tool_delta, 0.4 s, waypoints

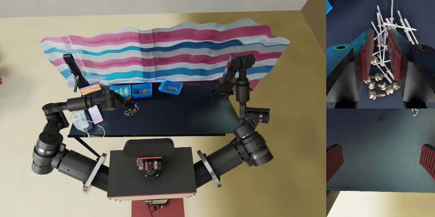R 373 1145 652, 1 100 -1, 100 0 5, 86. L -211 1259 658, 22 94 26, 77 0 -64, 17. Camera 1288, 1 89 45, 100 -1 0

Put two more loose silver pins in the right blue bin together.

R500500500500500500500 L499500504500500500502
